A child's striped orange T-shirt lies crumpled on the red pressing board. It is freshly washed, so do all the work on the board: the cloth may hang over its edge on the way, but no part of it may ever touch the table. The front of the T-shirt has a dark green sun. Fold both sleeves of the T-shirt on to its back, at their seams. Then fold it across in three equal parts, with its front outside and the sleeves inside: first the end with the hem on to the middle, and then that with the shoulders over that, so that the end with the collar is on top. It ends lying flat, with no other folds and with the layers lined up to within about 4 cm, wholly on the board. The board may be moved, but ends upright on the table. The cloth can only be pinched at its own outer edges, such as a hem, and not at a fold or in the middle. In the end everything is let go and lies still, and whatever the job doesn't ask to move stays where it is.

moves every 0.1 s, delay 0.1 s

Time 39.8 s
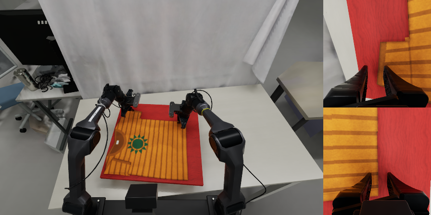C551 R517693381476596516510486598026 L451691402524593529477534409026

R500507495499499499490 L502509497500501499490
R500506495499500499494 L502505498501501499494
R500505496499500499484 L503502500501500499484
R500504496499500499486 L503502501501500499487
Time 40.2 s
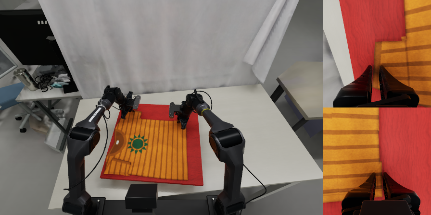C551 R517694381476596516510486599012 L450694401524593528476533409007

R500503496499499499489 L502502501
R500503496499499499489 L503502501
R500503496499499499489 L503502501
R500502497 L502501500
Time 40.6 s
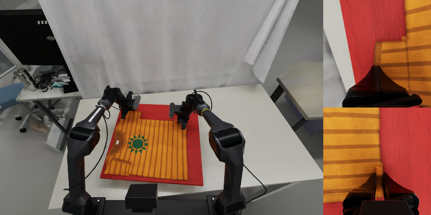C551 R517695381476596516510487599011 L451694401524593528477534409000

L502501500
hold
hold
hold
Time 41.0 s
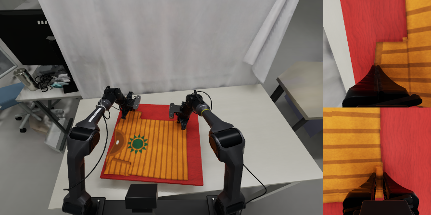C551 R517695381476596516510486599011 L451694401525593528477534409000

hold
L500493498500500500517
L499485497500500500517
L498478496500500500527
L497474495499500500517
L497480496499500500507
